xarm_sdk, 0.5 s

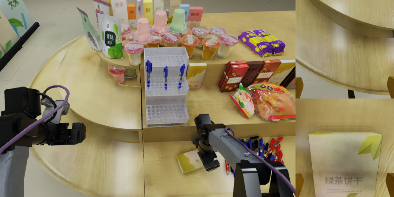R 279 -259 44, 5 -18 -98, -97 -24 -1, 92. L 276 267 305, 48 -3 -88, -3 -100 2, 93. Camera 2 0 777, 66 -2 -75, -4 -100 -1
right.set_servo_cartesian([278.5, -259.4, 44.3, -179.7, -10.5, -76.4])
right.set_gripper_position(841)
left.set_servo_cartesian([275.7, 266.5, 305.4, 179.0, -28.8, -1.3])
left.set_gripper_position(847)

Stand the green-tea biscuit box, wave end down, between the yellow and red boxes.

right.set_servo_cartesian([282.7, -261.8, 17.1, -178.5, -10.0, -76.8])
right.set_gripper_position(850)
left.set_servo_cartesian([273.6, 265.7, 307.9, 179.3, -29.4, -1.3])
left.set_gripper_position(850)
